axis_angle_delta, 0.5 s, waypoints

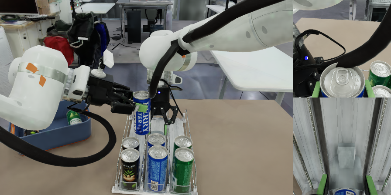R 462 -24 68, -35 2 -94, -7 -100 0, 48. L 404 28 220, 15 -92 -35, -99 -17 1, 53. Camera -153 20 558, 87 -1 -49, 0 -100 1

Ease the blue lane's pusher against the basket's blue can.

right position: 6.8 -0.6 -0.6; rotation: 0.06 -1.00 0.01 1.0; gripper: 0.7
left position: 0.3 -4.9 -2.0; rotation: -0.31 -0.42 -0.85 0.8; gripper: 1.3
